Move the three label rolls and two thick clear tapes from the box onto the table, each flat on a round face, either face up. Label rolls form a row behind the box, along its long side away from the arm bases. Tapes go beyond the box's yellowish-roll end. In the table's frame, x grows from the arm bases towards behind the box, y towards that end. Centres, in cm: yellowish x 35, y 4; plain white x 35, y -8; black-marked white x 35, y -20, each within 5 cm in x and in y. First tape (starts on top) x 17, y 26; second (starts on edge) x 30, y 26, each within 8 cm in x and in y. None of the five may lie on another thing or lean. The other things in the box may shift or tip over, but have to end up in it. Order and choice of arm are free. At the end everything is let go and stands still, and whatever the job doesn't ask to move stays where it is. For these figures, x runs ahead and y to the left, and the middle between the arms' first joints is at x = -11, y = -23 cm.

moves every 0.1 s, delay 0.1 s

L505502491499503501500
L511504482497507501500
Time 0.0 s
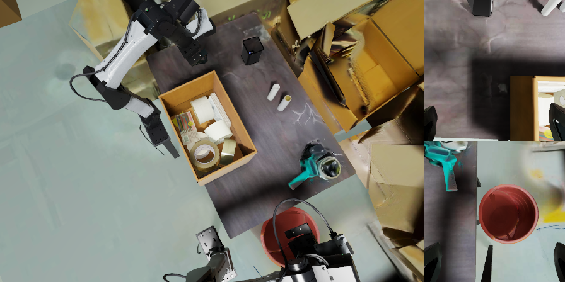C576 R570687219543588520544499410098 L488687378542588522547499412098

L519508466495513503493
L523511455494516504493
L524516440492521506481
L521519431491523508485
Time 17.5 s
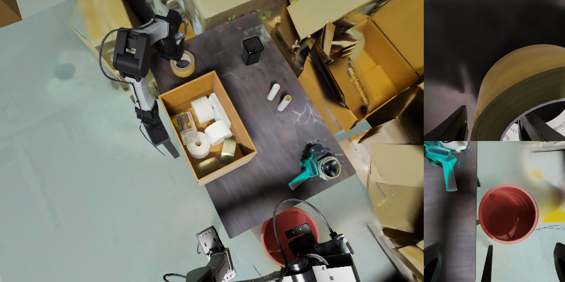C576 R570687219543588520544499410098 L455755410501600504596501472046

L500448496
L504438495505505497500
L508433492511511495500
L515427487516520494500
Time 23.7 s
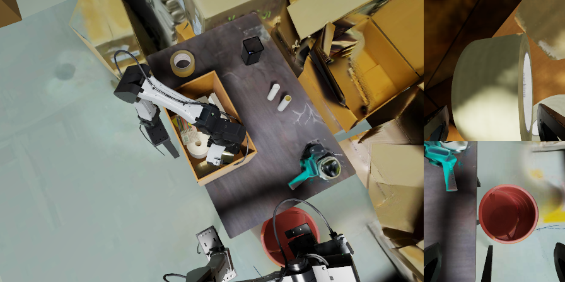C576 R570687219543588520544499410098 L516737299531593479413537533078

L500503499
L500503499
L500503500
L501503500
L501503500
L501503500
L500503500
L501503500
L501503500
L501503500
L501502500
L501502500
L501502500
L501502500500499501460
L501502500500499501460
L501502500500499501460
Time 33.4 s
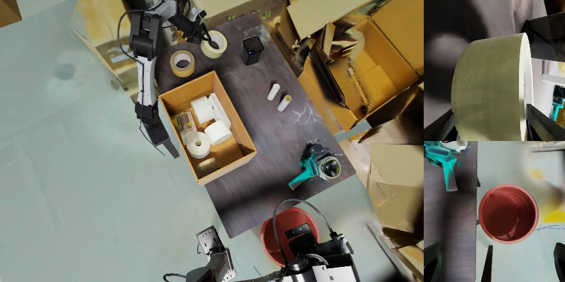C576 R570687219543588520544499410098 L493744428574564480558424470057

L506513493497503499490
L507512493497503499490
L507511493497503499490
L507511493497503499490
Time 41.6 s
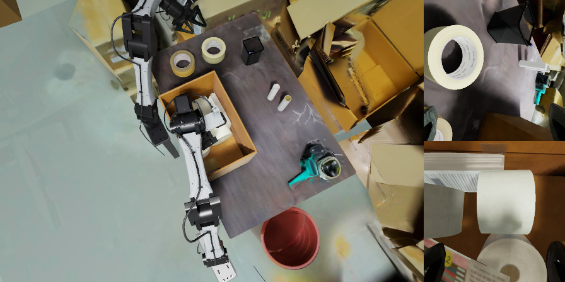C576 R495725317533591524549505413092 L486719425574563476556423469098

R504509497497501497500 L497505501
R504508497497501497500 L497505501
R504508497497501497500 L497505501
R504508497497501497500 L497505501
R505508497497501497500 L497505501
R505508497497501497500 L498504501
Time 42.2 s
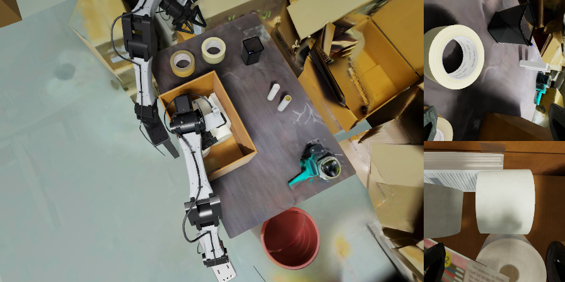C576 R495725316534591524549505413092 L486719425574563476556423469098

R504507497497501497500 L498504501
R504507497497501497500 L498504501
R503507498498501497500 L498504501
R504506498498501498500 L498504501
R504505498498501498500 L498504501
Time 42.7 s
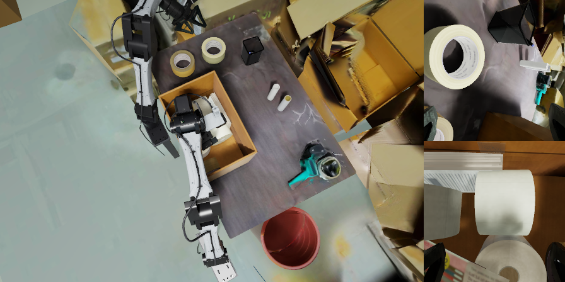C576 R495726316534591523549504413092 L486719425574563476556423469098

R504505498498501498500 L498504501
R507511504502501494500 L498504501
R512517510506502491500 L499503500
R516525510505502490500 L500503500
R517522510506501492500 L501503500
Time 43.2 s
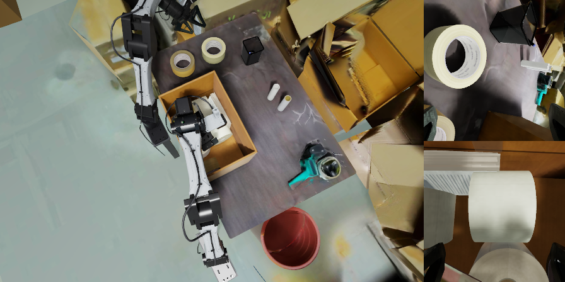C576 R497733316539589522548500412092 L485719425574564477557423469098

R516515510505500494500 L501503500
R516513508504500496500 L501503500
R516507506503500497500 L501503500
R515507503501500498500 L501503500
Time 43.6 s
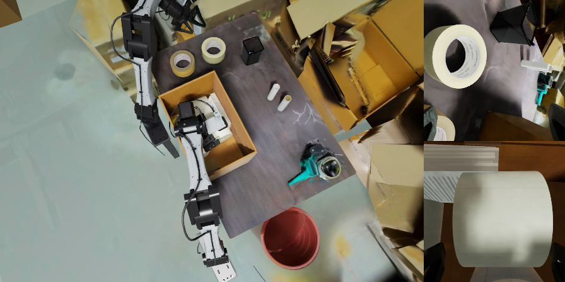C576 R500740318542588523547501412092 L485719425574564477557423469098

R512502501 L501503500
R508499501 L501503500
R506498499 L500502500
R505498498 L500502500
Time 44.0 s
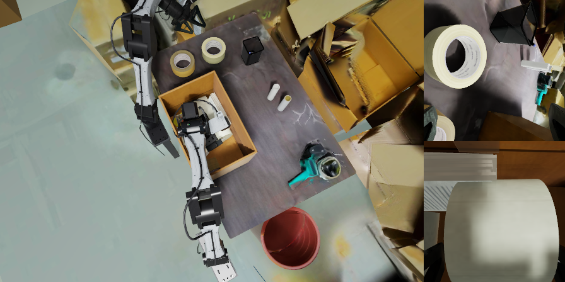C576 R502741319542587524547502412092 L485719425574564477557423469098

R505498498 L501502500
R505498497 L501502500
R505498497 L501502500
R505498497 L500502500
R505497497 L501502500
R505497498 L501502500
R505496498 L500502500
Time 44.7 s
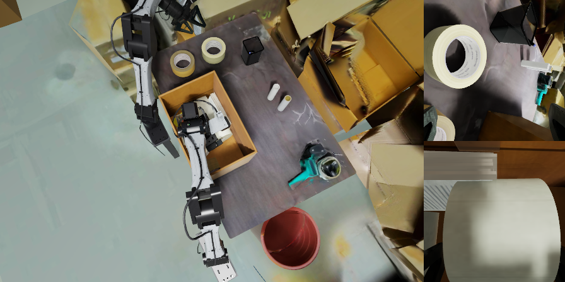C576 R502742319542587524547501412092 L485719425574564477557423469098

R505496498 L500502500
R505496498 L500502500
R505496498499500498460 L501502500
R505496498500500498460 L500502500
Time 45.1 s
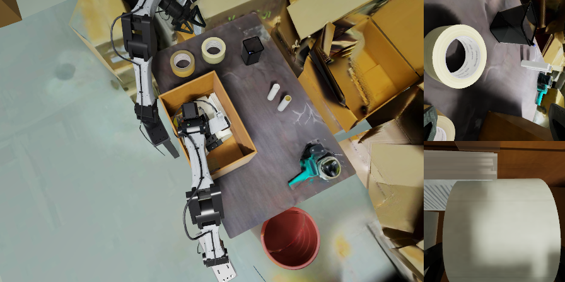C576 R502742319542587524547501412072 L485719425574564477557423469098

R505496499500500498460 L500502500
R504496500500500498460 L500502500
R504496500500500498460 L501502500
R504496500500500498460 L500502500
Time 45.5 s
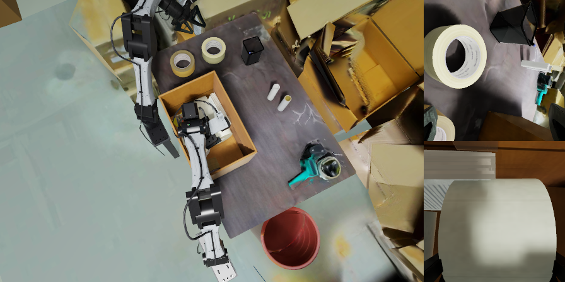C576 R502742318543587523547500412068 L485719425574564477557423469098

R504480500502501497490 L501502500
R504464500503501496490 L501502500
R504443501505501495490 L500502500
R504425503508502495490 L500502500
R501422503510501497490 L501502500
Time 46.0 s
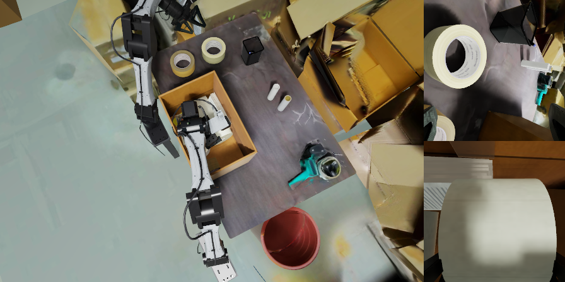C576 R502734318543588522547500412068 L485719425574564477557423469098

R499428500509501498490 L500502500
R495442498508500500490 L500502500
R490450497507499502490 L501502500
R491466499506499501490 L501502500
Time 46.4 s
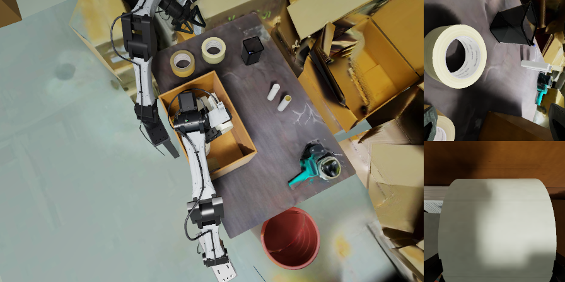C576 R501718320541587529548507412068 L485719425574564477557423469098

R493476502506500501490 L501502500
R494497498500500500490 L500502500
R494512495495500501490 L501502500
R495509496497500501490 L500502500
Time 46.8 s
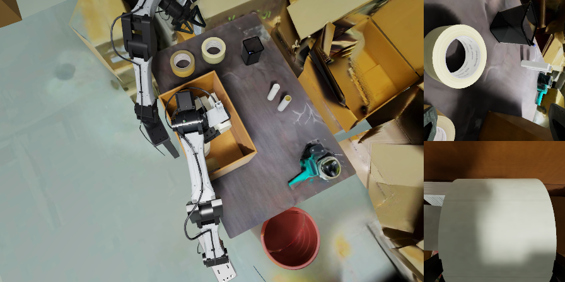C576 R499718319539588527549505413068 L485719425574564477557423469098

R496502497 L500502500
R498494499 L500502500
R499488501504501499490 L500502500
R499488502504501498490 L501502500
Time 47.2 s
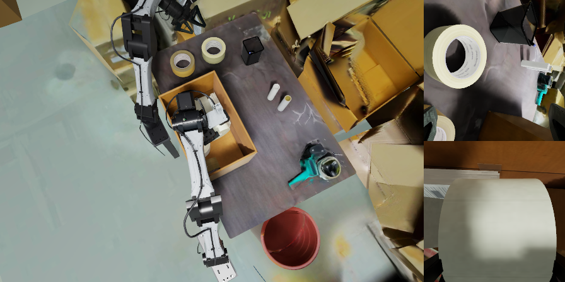C576 R499722317537590523549502413068 L485719425574564477557423469098

R499488502504501498490 L500502500
R499488502505501498490 L500502500
R499486502505501499490 L500502500
R499486502505501499490 L500502500
R499486502505501499490 L501502500
R499486502505501498490 L501502500
R499486502505501498490 L500502500
R500486502505501499490
R492462513515496508490
R483439525525491518490
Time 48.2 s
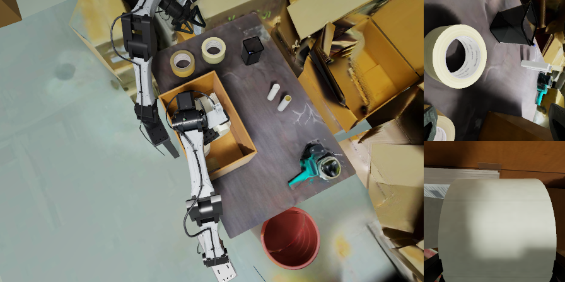C576 R498722317537590523549502413068 L485719425574564477557423469098

R477417534534487525490
R476393540542484529490
R479371538548482528490
R479357535552481527490
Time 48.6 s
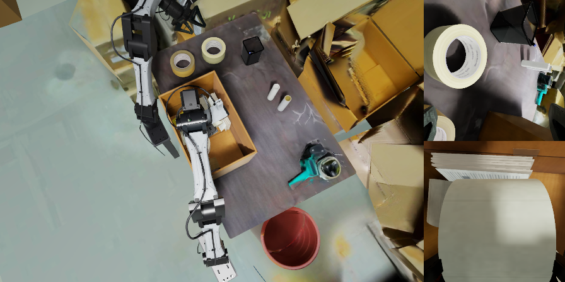C576 R493715325511592539554527420068 L485720425573564477557423470098

R479351528553478524490
R479348524554476522490
R485346518556474518490
R491342512559474515490
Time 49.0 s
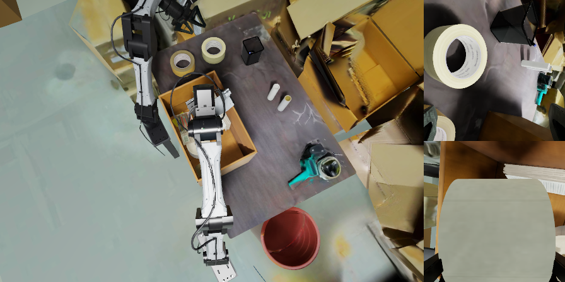C576 R491693331486577562554558439068 L485720425573564477557423470098

R506348507559476511490
R517354503559477508490
R532371501555481503490
R541386500551485500490
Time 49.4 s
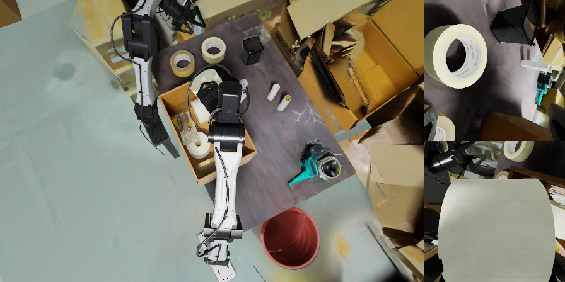C576 R501675336471554579551579465068 L485720425573564476557423470098

R546415505543488498490
R547437509537489497490
R541452509532490496490
R537464512529490496490
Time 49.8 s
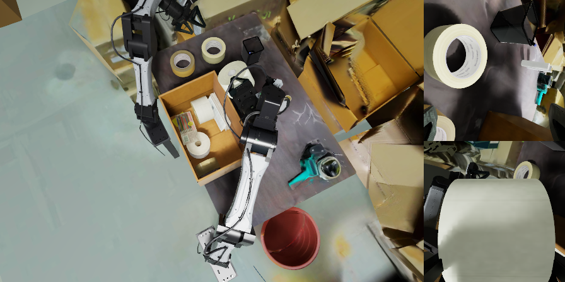C576 R524674338472543586547584473068 L485720425573564476557423470098

R533479515526489496490
R532490516523490497490
R530496515522490497490
R528497514521490496490
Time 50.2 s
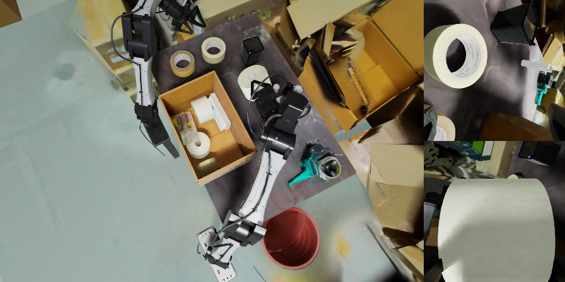C576 R539689341471543586541586470068 L485720425573564476557423470098

R523496514522489496490
R518497515523489495490
R510501516523488495490
R504505518522487495490
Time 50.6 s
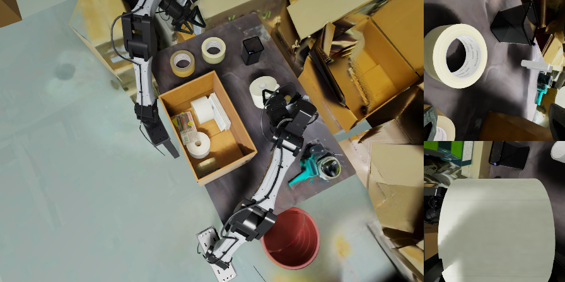C576 R550709342471545584536587466068 L485720425573564476557423470098

R495505520522486495490
R489504521523486495490
R485497520523486494490
R483491521524486494490
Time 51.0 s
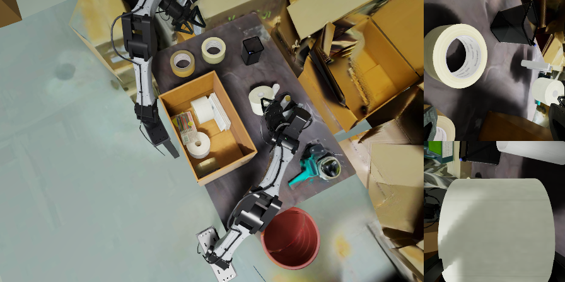C576 R551731343467547582533587463068 L485720425573564476557423470098

R486481520524487493490
R486476519525487493490
R486469517524488494490
R487466516524488494490
